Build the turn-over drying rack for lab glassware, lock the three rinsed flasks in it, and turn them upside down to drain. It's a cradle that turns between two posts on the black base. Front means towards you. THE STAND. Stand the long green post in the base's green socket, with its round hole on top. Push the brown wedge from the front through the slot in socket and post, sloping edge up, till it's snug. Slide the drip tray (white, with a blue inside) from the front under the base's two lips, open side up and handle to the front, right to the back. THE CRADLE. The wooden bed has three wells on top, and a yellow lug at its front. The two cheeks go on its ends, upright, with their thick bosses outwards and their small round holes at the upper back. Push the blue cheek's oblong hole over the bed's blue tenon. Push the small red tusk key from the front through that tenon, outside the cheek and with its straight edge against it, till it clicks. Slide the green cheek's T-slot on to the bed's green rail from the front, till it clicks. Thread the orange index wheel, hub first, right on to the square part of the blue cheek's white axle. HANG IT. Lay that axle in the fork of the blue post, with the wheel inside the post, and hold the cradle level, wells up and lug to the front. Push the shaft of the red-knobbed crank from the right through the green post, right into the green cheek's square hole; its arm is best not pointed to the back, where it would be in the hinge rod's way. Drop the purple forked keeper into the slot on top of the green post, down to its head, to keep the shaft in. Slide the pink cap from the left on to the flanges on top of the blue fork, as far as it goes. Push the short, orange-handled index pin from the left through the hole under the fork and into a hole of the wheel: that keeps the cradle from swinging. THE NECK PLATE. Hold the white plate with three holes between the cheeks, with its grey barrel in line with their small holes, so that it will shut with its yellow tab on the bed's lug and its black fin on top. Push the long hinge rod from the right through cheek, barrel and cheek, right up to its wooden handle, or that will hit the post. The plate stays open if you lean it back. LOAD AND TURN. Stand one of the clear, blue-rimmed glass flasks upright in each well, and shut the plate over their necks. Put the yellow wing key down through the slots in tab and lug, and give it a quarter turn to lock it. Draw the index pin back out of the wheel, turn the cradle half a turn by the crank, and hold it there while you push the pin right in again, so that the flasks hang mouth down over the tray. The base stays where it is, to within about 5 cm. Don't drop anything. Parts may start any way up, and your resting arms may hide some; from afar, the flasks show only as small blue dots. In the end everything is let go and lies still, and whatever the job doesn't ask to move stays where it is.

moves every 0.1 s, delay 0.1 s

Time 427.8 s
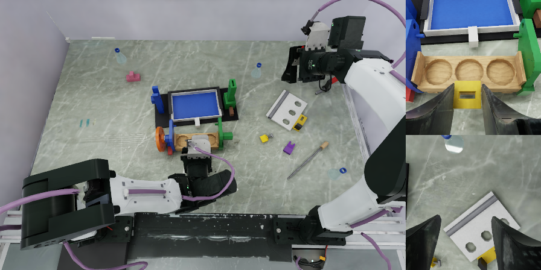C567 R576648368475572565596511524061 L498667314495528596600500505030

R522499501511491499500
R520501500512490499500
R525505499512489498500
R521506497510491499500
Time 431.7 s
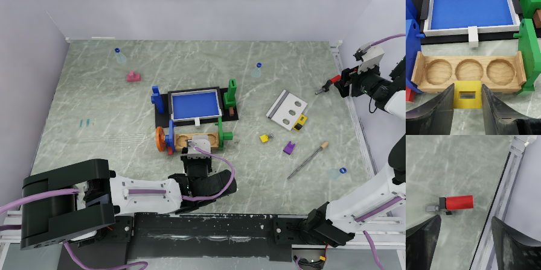C567 R623658373481548586591475534061 L498667314495528596600500505030

R494501500
R497501499
R497501499
R497501499
R497501499
R497501499
R497501499
R497501499
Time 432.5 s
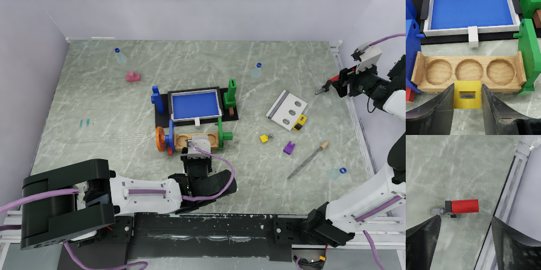C567 R622658373479547586590475536061 L498667314495528596600500505030

R498501499
R499502499
R499502499
R500502499
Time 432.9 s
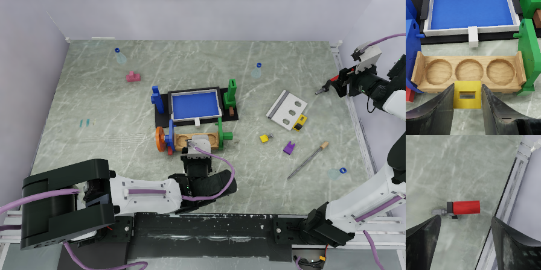C567 R621658373478547585590476537061 L498667314495528596600500505030

R499506502
R498510505499499500500
R497514509499498500500
R497515511499498499500
R500508510
R501504509501498498500
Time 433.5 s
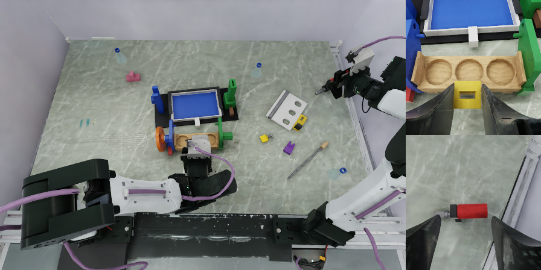C567 R619663375476549584589478539061 L498667314495528596600500505030

R502502509
R502503509
R500504507
R500504506500499499500
